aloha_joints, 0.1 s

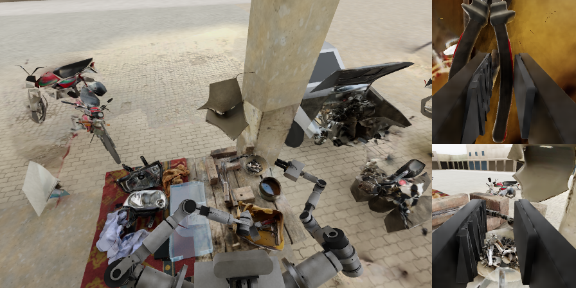R joints 136 -82 -5 -47 51 92 -99, 645 -408 195, 67 74 -5, 75 -67 0, 22. L joints -14 112 12 -62 -97 49 -30, 249 -175 46, 7 -30 -95, -97 -23 0, 17. Camera -122 73 1206, 70 -4 -72, -7 -100 -1
[-0.250, 1.959, 0.215, -1.074, -1.699, 0.849, -0.528, 0.24, 2.370, -1.425, -0.093, -0.818, 0.892, 1.609, -1.728, 0.31]

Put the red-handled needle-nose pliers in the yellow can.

[-0.249, 1.951, 0.216, -1.087, -1.693, 0.838, -0.535, 0.45, 2.368, -1.418, -0.091, -0.801, 0.890, 1.608, -1.737, 0.32]
